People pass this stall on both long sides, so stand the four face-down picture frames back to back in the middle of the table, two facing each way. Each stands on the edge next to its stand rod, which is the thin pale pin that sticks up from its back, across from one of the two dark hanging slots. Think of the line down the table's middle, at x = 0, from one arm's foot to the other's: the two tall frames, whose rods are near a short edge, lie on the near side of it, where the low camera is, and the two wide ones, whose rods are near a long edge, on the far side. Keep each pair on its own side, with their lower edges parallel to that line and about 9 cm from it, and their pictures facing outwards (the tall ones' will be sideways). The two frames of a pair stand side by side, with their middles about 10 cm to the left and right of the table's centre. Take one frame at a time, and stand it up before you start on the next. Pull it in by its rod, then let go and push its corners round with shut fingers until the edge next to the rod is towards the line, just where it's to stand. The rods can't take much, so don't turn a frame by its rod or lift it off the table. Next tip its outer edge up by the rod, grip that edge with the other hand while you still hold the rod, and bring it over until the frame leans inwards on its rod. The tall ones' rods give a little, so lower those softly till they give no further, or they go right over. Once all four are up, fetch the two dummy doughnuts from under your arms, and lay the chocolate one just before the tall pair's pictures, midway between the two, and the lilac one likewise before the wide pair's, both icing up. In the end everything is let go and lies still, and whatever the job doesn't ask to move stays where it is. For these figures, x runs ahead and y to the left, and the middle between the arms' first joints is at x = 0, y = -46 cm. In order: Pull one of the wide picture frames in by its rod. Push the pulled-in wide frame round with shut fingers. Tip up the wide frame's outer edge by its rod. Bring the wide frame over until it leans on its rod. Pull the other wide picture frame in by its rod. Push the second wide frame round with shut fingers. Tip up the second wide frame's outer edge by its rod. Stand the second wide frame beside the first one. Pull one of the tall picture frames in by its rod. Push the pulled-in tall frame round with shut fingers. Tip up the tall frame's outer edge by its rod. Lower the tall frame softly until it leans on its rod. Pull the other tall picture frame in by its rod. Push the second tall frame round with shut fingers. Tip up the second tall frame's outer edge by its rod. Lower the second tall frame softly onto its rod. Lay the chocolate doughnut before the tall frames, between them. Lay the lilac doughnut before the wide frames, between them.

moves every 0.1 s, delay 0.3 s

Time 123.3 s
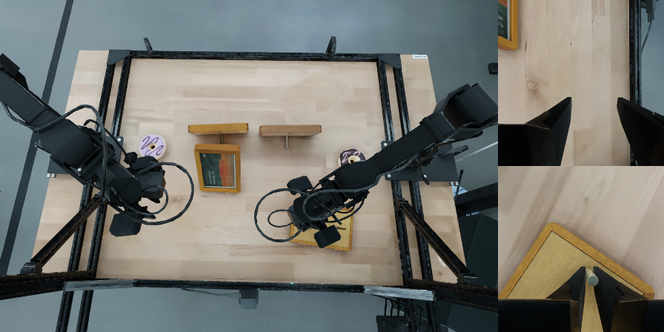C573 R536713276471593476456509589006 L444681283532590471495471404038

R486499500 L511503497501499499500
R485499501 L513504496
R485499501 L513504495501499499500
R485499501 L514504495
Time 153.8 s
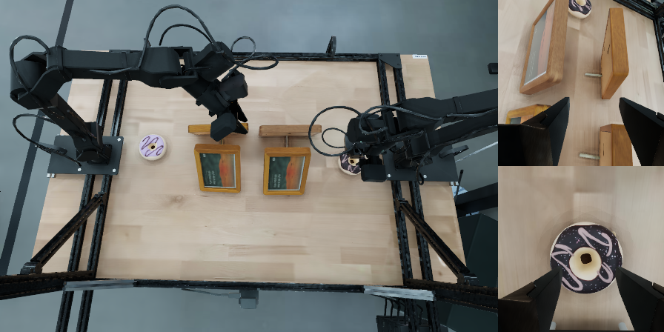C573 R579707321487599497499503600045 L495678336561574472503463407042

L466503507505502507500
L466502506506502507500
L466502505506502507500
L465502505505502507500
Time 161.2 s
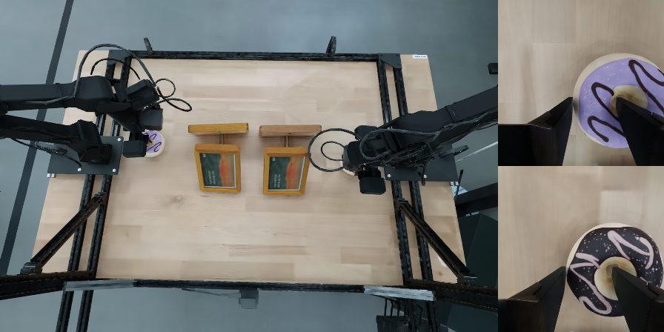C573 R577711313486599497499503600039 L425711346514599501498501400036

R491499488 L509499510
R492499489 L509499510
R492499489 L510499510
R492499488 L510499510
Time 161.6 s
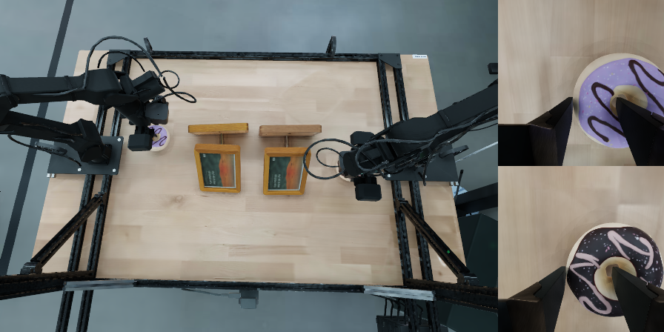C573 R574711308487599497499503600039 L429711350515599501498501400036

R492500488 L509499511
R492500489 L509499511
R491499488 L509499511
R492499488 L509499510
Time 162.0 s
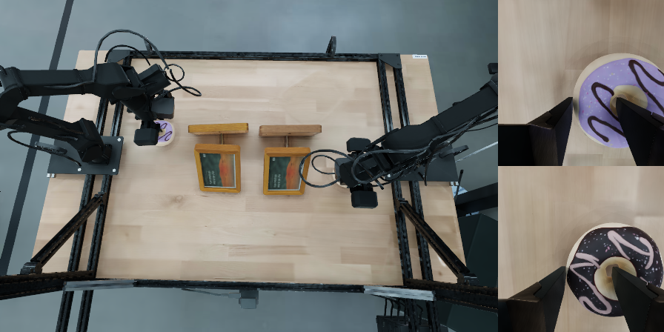C573 R571710303487599497499503600039 L433711354515599501498501400036

R492499488 L509499510
R492500489 L510499510
R492500489 L509499511
R492500489 L509499511
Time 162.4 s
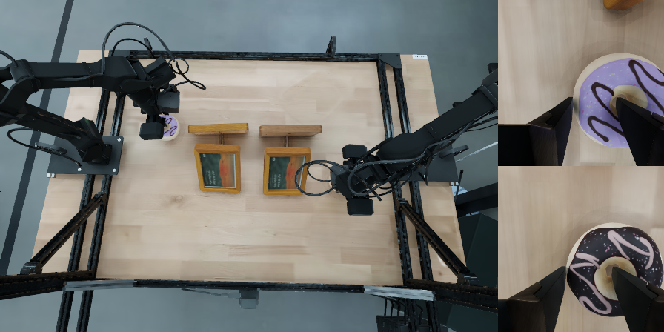C573 R568710299487599497499503600039 L436711359515599501498501400036

R492500488 L510499511501500500490
R492499488 L509499510
R491499488499500499490 L509498511
R491499489 L509499511
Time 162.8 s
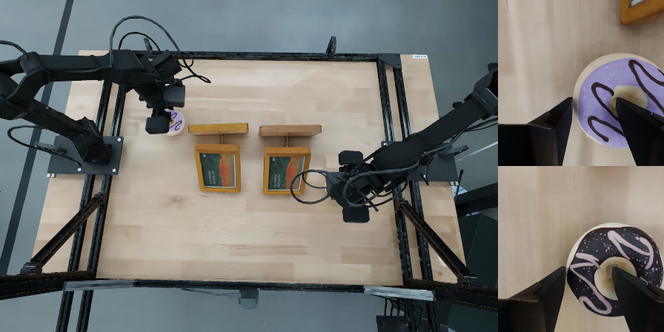C573 R565710294487599497499503600039 L440711363515599501498501400036

R492500488 L510499510
R492500488 L511499509
R491499489 L511499510
R490499490 L510499509
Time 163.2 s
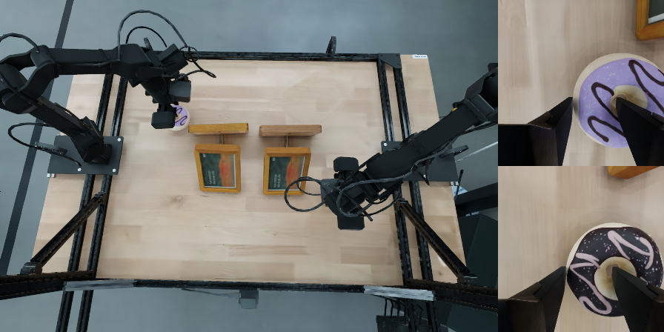C573 R561710290488599496499503600039 L444710367514599502498502400036

R490499490 L511499509
R490499490 L512498509
R490500490 L512499507
R489500491 L512499507
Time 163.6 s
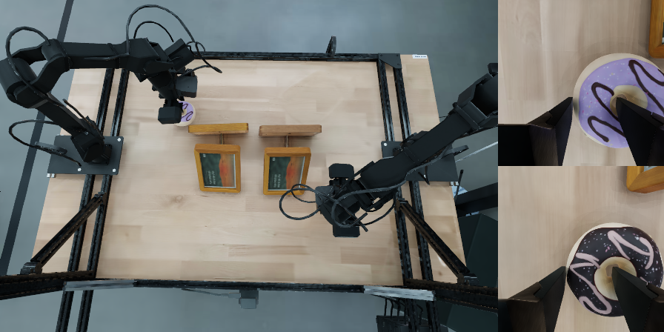C573 R558710285488599496499503600039 L448710371514599502498502400036

R489500492 L513499507
R488499493 L513499506
R487500493 L513498505
R487500493 L512499505
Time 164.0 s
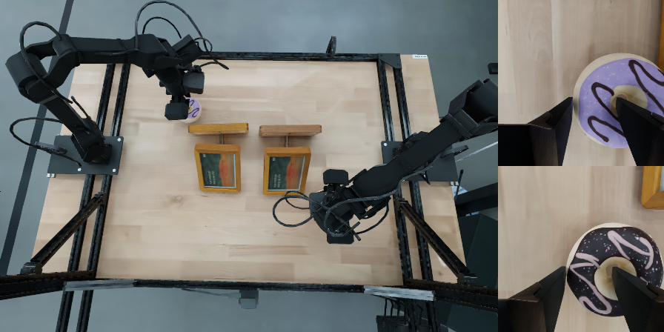C573 R553710281488599496499503600039 L453710373514599502497502400036

R487500494 L513499505
R486499494 L513499504
R487500496 L514499504
R487499496 L513500503
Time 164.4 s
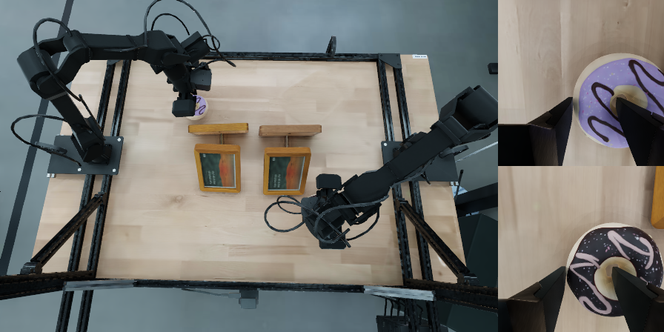C573 R548710279488599497499503600039 L458710375514599501497502400036

R486500497 L513499503
R486500498 L513499502
R486500498 L514499502
R486500498 L514500501
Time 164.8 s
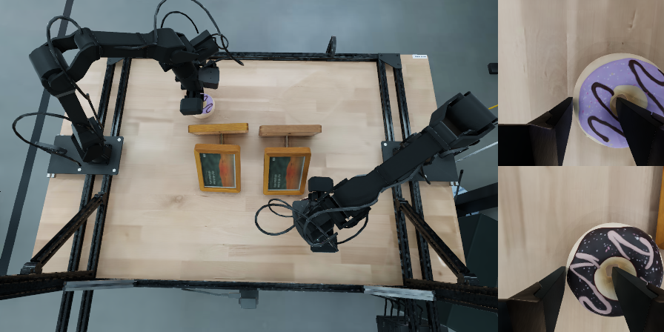C573 R543709277488599497499503600039 L463710377514599501497502400036

R486500499 L514500501
R486500500 L514499500
R486500500 L514499500
R485500500 L514499500
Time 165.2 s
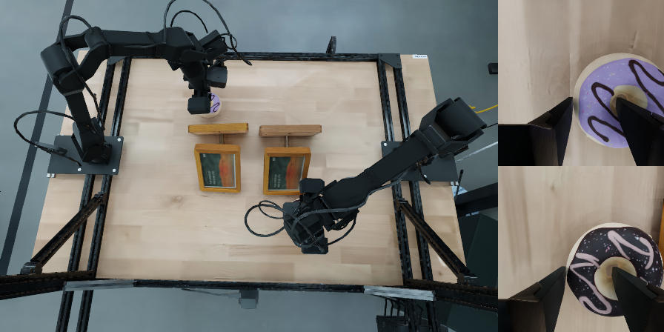C573 R537710276488599497499503600039 L469710377514599501497502400036

R485500500 L514499501
R485500501 L515499500
R486500500 L514500499
R486500500 L513499500
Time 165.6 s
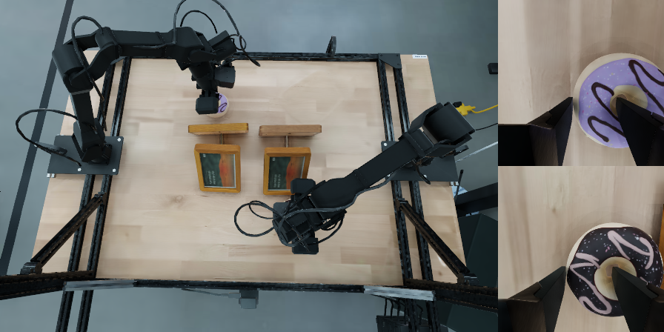C573 R531710276488599497499503600039 L474710377514599501497502400036

R486500501 L514498500
R485500500 L514499499
R485500500 L515500499
R485500500 L515499500
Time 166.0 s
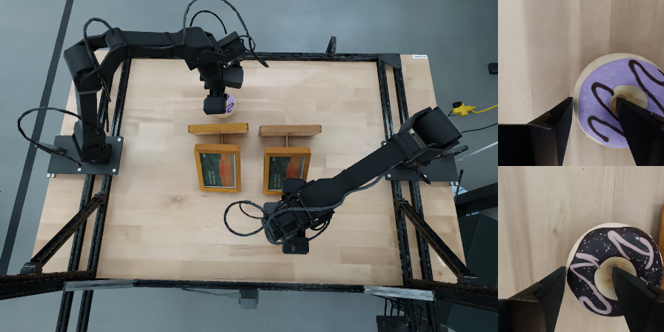C573 R526709276488599497499503600039 L480710377514599501497502400036

R485500501 L515498501
R485499501 L515499500
R485499500501500501490 L514500500
R485501500 L515499500
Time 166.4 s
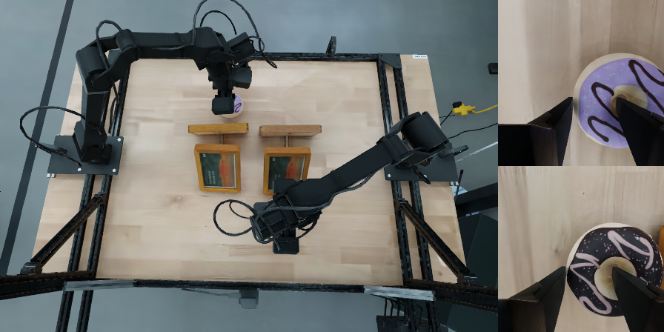C573 R520710276488599497499503600039 L485710377514599501497502400036

R487500500 L512498500
R487500501 L512499500
R487500502 L513499500
R486501501 L514499500
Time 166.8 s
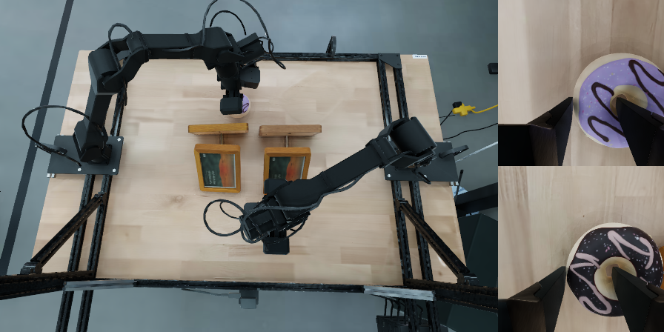C573 R514710276487599497499503600039 L491710377514599501497502400036

R486501500 L514499500
R485502500 L513501500499501499490
R487504500 L514503500
R489507500 L511507500
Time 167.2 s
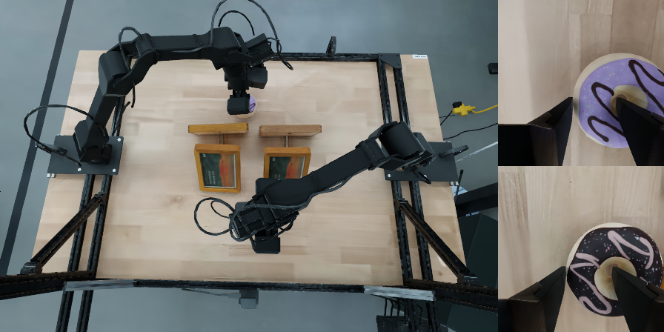C573 R508710277487599498499502600039 L496710377514599501497502400036

R491510500 L509509500
R493512500 L507510499
R493511500 L507511500
R496506500 L504506500
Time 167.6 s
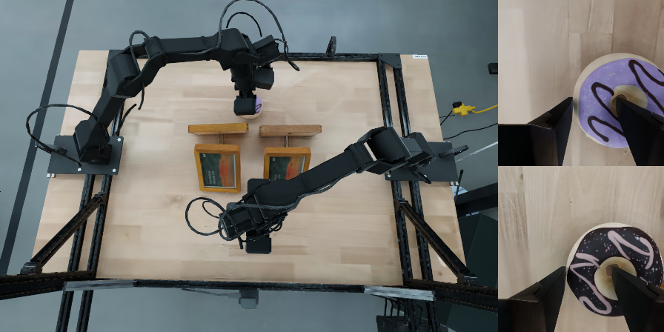C573 R504712277488599498499502600039 L500713377514599501496501400036

R499503500
R500500499500500500514 L500499500500500500514
R500501498500500500507 L500499503500500500509
R499500498500500507508 L501499503500500493510
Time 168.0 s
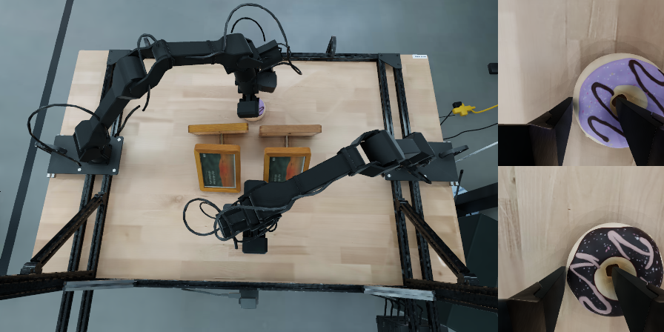C573 R502715277488599498499502600039 L502716377514599501497501400036

R500500499500500514500 L500501502500500486500
R500501499500501517500 L499502501500500483500
R500501499500501517500 L499500501500500483500
R500501499500500511505 L499500501500500489500
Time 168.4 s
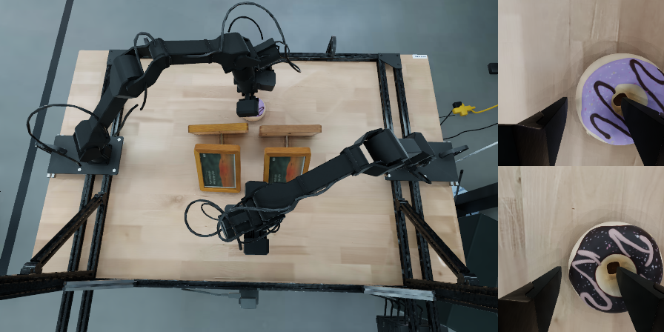C573 R502715276479598497498503600046 L502716377523597501497501400046

R500501500501500505505 L499500501500500495500
R501495499500500501506 L500495501500501499507
R501490499 L499490501500501500507
R500487499500500500505 L500487502500500500507
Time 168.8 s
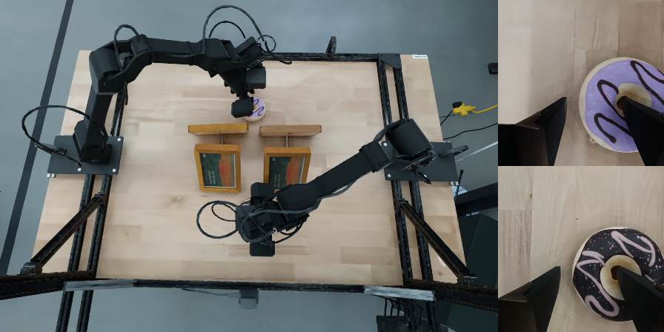C573 R502715275463593497498502600050 L502715378538592501498502400046

R500487500 L500486502
R501487499 L499486501
R501487499 L498487501
R502487500 L497487501
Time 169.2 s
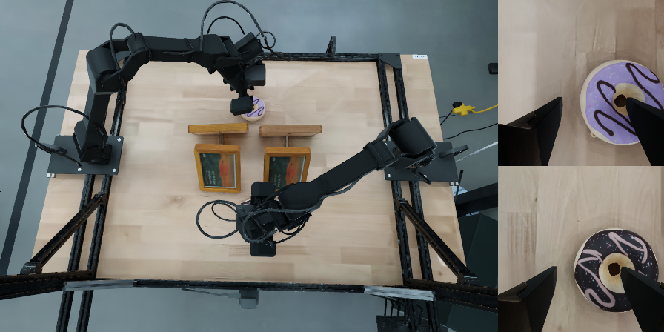C573 R502711275463593497498502600055 L502711379539592501497502400055

R503487500 L496487501
R504487500 L496487500
R504486500 L496487500
R504487500500500501505 L496487499
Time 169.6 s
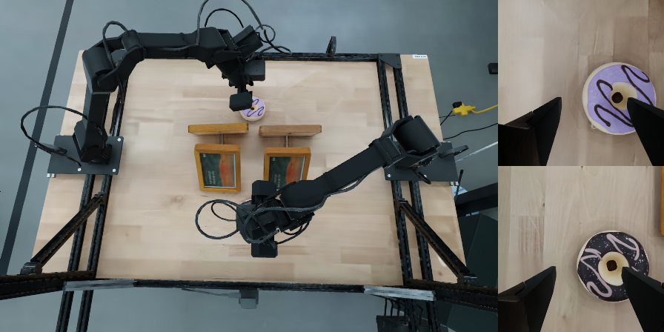C573 R503705274463593497498502600055 L501706379538592501498502400055

R504487500500500501505 L496486500
R503493500 L497492500
R501498501 L499497500
hold
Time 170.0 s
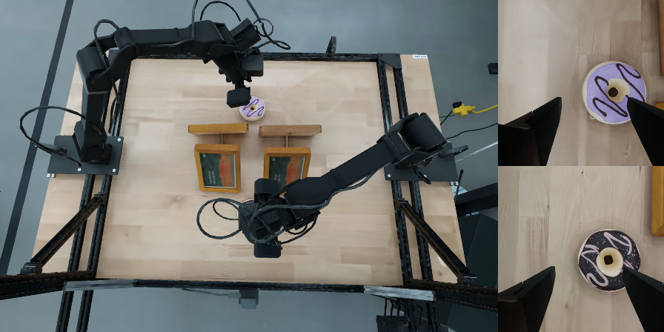C573 R505700274462593497498502600059 L500701379538592501498502400055

hold
hold
hold
hold
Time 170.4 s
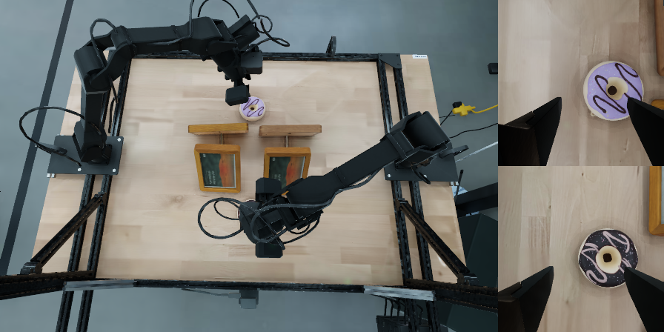C573 R505699274463593497498502600059 L500700379539592501498502400055

hold
hold
hold
hold
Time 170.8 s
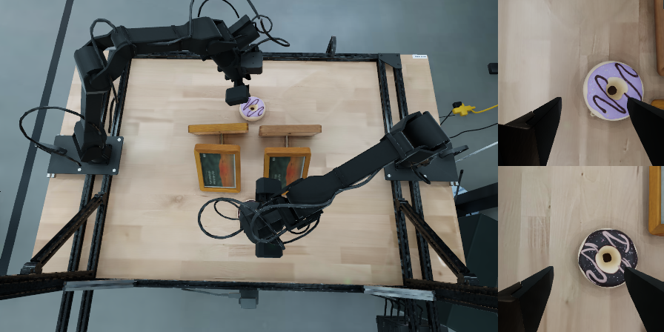C573 R505699274463593497498502600059 L500700379539592501498502400055

hold
hold
hold
hold
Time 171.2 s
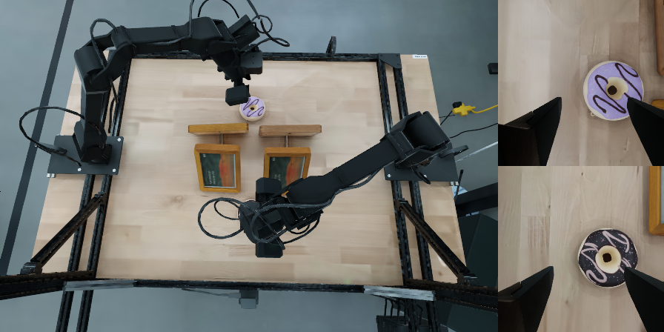C573 R505700274463593497498502600059 L500700379539592501498502400055

done
